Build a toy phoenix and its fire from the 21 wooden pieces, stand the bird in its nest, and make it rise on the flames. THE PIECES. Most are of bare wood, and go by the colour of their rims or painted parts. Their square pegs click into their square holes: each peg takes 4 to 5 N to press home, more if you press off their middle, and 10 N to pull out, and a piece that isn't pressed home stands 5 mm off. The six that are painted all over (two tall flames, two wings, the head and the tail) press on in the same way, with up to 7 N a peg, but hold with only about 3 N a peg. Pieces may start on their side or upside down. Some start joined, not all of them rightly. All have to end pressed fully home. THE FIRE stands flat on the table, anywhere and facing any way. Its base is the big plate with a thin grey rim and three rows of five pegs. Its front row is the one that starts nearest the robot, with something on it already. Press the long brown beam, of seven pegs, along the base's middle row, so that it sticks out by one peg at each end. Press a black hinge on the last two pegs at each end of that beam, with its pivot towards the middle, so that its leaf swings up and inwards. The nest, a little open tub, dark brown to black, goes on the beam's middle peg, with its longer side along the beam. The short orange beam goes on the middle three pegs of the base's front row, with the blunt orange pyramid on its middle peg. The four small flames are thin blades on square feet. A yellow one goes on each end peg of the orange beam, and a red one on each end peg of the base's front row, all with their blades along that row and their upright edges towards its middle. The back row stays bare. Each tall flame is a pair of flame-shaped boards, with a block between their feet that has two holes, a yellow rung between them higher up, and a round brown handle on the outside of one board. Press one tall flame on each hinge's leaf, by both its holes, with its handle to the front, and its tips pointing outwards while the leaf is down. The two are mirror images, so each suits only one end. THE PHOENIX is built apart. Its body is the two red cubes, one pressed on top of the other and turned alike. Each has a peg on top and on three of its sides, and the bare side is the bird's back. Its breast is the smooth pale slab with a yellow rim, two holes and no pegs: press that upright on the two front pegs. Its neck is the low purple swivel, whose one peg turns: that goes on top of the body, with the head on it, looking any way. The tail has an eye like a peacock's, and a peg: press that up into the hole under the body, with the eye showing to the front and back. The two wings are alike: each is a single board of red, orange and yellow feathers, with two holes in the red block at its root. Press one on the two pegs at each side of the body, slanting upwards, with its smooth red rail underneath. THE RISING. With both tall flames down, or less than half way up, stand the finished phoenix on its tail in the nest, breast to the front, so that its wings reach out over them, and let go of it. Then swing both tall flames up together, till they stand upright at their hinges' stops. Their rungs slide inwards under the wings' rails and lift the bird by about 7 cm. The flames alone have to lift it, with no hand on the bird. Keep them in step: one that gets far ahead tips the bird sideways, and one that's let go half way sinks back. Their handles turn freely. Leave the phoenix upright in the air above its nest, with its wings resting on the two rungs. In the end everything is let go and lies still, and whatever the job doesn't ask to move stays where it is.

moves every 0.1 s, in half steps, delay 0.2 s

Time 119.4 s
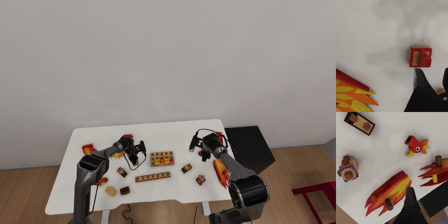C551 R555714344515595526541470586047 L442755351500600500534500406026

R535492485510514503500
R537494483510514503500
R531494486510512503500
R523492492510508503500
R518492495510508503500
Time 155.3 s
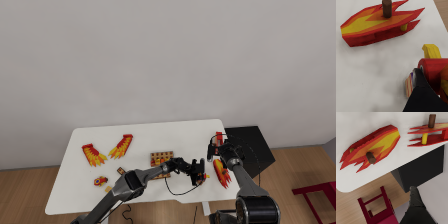C551 R577711338531589533517461591039 L550745321569572494490501401028

L470568478493504515490
L479548484495502510490
L491526491496500506490
L496516494496500502490
L500506498498500500490
L498508498
L496510496
L496510496
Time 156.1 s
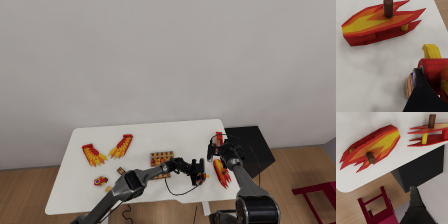C551 R577711338531589533517461591039 L549745321570571494491501400028

L496510494
L496510494
L496510496
L496510496
L496510496
L496510498
L498508498
L498508498
L498508498
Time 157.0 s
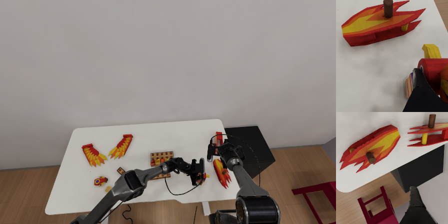C551 R577711338531589533517461591039 L549745321570571494491501400028

L498508500
L498506500
L498506498
L498506498
L498506500
L498506500
R482488501502490498500 L498504498498500502517
R466474501506482496500 L498504496498502500517
R446460498511470493500 L496504496498502500514
R434450493513464491500 L504480498
R453464490509472493500 L514458501503502490500
R453472482507470493500 L500434504503500490500
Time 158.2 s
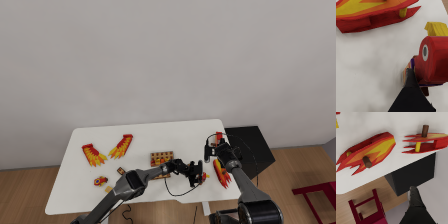C551 R568705339528587542503456590039 L546753320566574492490498401043

R446472478507466491500 L483420507503500490500
R434472471507458489500 L462430527506492496500
R434474469507458487500 L450448548512484503500
R460486475505470490500 L465462541512486503500
R468490473503474490500 L472482554516482505500
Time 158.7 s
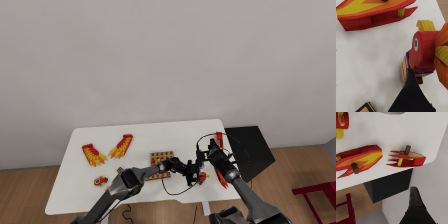C551 R555698336520582553478451584039 L540747321566575493492498400043

R468492473503474490500 L473494564519478508500
R466492471503472490500 L472498568519474508500
R466494471505472490500 L470498578524472506500
R466496469505470488500 L469496582528472504500
R470498470505472488500 L472492580528474504500
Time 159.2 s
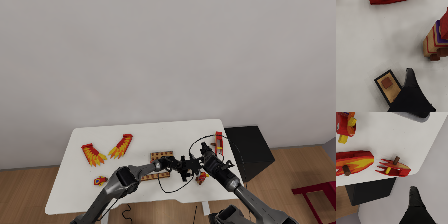C551 R547695331514579559460450576039 L532751332559580509505507400043

R470498468505470488500 L471490584530474500500
R469500465505468488500 L473488590532474497500
R476502472503474490500 L480486577529478494500
R474506468503470486500 L486478579533480487500
R471506464505466484500 L491470582540482479500
